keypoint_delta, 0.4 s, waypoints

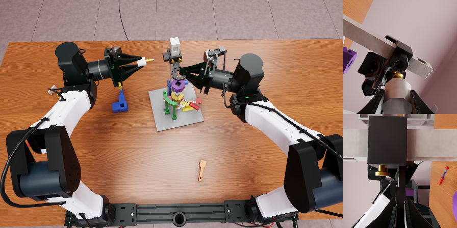R 40 513 346, -96 3 26, 2 100 -1, 8. L -96 504 372, 97 0 24, -12 -87 48, 24. Camera 795, 1 93 38, 100 -1 0

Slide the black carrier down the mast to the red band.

R500499498500508504500493504 L518504503502518488497478513
